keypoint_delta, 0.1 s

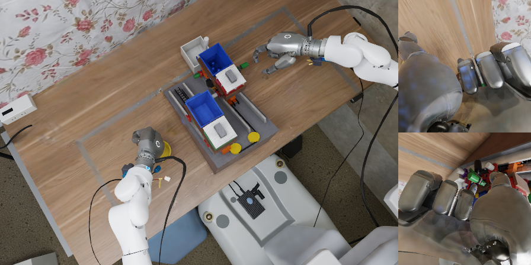R 214 1009 486, -35 91 -21, 52 0 -86, 33, tips -63 -140 237, -59 -182 237, -29 -143 139, -8 -143 134, 11 -149 126. L -197 1077 227, -66 70 28, 37 -2 93, 88, tips -77 118 220, -79 224 220, -33 153 124, -12 156 120, 8 161 112. Camera 1205, 0 97 24, 100 0 0

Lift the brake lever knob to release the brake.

R466504512514507516519508508t500500500 L500500500501500504498500496t500500500i500499500m500500500
